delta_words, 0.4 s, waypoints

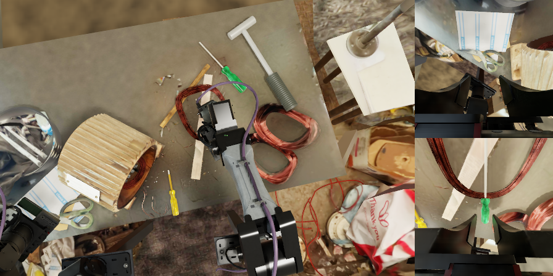R 46 889 95, -11 97 19, 87 1 49, 40. L -430 779 -128, -27 93 24, 67 0 75, 73. Camera 923, 0 99 14, 100 0 0

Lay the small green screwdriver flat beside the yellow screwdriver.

R down 16 away 2 tipaway 1 cw 1 open 1 L right 0 ccw 1 open 1
